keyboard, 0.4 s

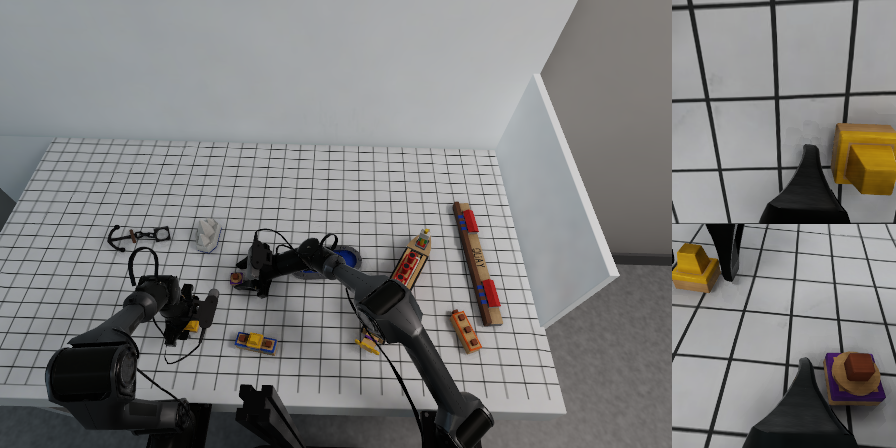R -230 958 454, -87 50 -5, -6 0 100, 55. L -345 971 332, 0 100 2, -10 2 -99, 55. Camera 988, 1 84 54, 100 -2 0

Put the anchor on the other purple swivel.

R> d4 r3
